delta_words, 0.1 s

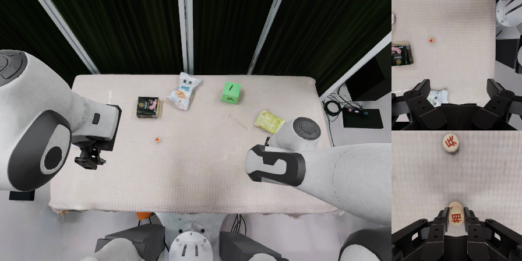R 279 815 188, 0 100 -1, -5 -1 -100, 22. L -237 535 161, 0 100 1, -9 1 -100, 85. Camera 853, 0 94 35, 100 0 0

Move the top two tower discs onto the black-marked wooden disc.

R right 2 down 1 away 2 tipaway 0 close 10
